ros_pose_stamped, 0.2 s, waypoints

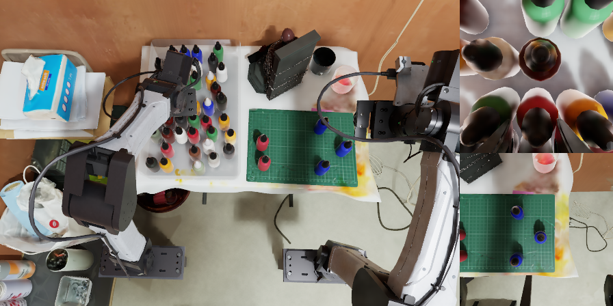R 272 -277 305, 46 -1 -89, -1 -100 0, 98. L 407 156 70, 38 4 -92, 7 -100 -2, 31. Camera 4 7 897, 31 1 -95, 3 -100 0
right_pose: {position: {x: 0.2715, y: -0.2773, z: 0.3049}, orientation: {x: 0.972, y: -0.003, z: 0.234, w: 0.003}}
right_gripper: {position: 0.0982}
left_pose: {position: {x: 0.4068, y: 0.1557, z: 0.0700}, orientation: {x: -0.980, y: -0.032, z: -0.194, w: 0.015}}
left_gripper: {position: 0.0306}

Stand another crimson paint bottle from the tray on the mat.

right_pose: {position: {x: 0.2715, y: -0.2773, z: 0.3050}, orientation: {x: 0.972, y: -0.003, z: 0.234, w: 0.003}}
left_pose: {position: {x: 0.4117, y: 0.1548, z: 0.0740}, orientation: {x: -0.978, y: -0.038, z: -0.204, w: 0.010}}
left_gripper: {position: 0.0300}
